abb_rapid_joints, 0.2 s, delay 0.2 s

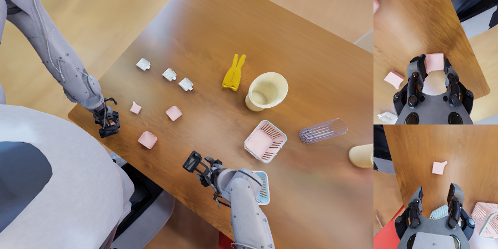R joints -25 -23 2 -111 -49 -46 35, 289 -185 101, -8 41 -91, 98 20 0, 65. L joints -9 -42 76 -119 67 -2 -10, 118 240 19, -14 -32 -94, -92 38 1, 41. Camera 223 -144 847, 18 18 -97, 73 -68 1
T_ROB_R: MoveAbsJ [-25.4,-23.4,2.2,-111.1,-48.9,-46.5,35.1], vmax, fine, tool0;
T_ROB_R: g_MoveTo 64.8;
T_ROB_L: MoveAbsJ [-9.1,-42.2,75.9,-118.6,67.1,-1.9,-10.1], vmax, fine, tool0;
T_ROB_L: g_MoveTo 41.1;

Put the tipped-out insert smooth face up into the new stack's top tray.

T_ROB_R: g_MoveTo 65.6;
T_ROB_L: MoveAbsJ [-21.4,-35.6,76.6,-130.2,61.3,-6.6,-16.9], vmax, fine, tool0;
T_ROB_L: g_MoveTo 27.7;
